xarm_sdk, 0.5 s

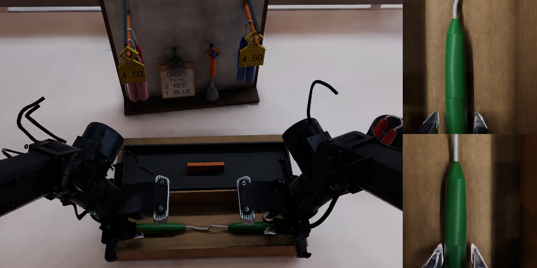R 303 -114 23, -2 37 -93, 100 4 -1, 26. L 294 124 23, 1 -39 -92, -100 -5 1, 26. Camera 4 -1 721, 58 2 -82, 2 -100 -1
right.set_servo_cartesian([302.6, -114.1, 22.8, -179.5, -21.6, 92.2])
right.set_gripper_position(247)
left.set_servo_cartesian([294.1, 124.5, 22.6, 179.6, -23.2, -87.1])
left.set_gripper_position(252)

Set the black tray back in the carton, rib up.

right.set_servo_cartesian([303.0, -115.2, 73.3, -179.7, -21.6, 92.1])
right.set_gripper_position(245)
left.set_servo_cartesian([294.5, 125.1, 71.8, 179.8, -23.1, -86.8])
left.set_gripper_position(249)
